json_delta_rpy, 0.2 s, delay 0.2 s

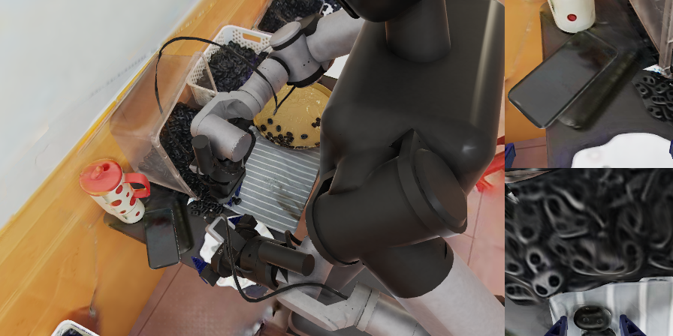R 278 58 14, 0 3 -100, -8 -100 -3, 36. L 258 217 117, 83 -12 -54, -17 -99 -3, 103. Camera 59 419 879, 21 -47 -86, -91 -41 0

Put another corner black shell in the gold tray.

{"right": {"position": {"x": 0.4, "y": 0.1, "z": 0.1}, "grip": 0.00}}
